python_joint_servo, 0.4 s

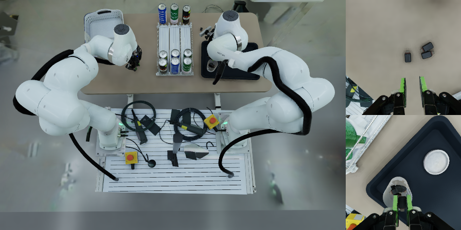R joints 23 -22 -1 -146 -1 124 -17, 377 -250 113, 0 0 -100, 66 -75 0, 14. L joints -21 -22 -7 -152 -4 132 -82, 346 226 70, 0 0 -100, 84 -55 0, 27. Camera -242 6 1151, 24 0 -97, -1 -100 0
right.servo_j([0.401, -0.385, -0.009, -2.547, -0.013, 2.170, -0.297])
right.gripper.move(0.014)
left.servo_j([-0.373, -0.389, -0.120, -2.661, -0.070, 2.297, -1.436])
left.gripper.move(0.027)

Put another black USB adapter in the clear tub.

right.servo_j([0.400, -0.428, 0.002, -2.589, -0.011, 2.170, -0.260])
right.gripper.move(0.000)
left.servo_j([-0.368, -0.383, -0.118, -2.667, -0.069, 2.308, -1.443])
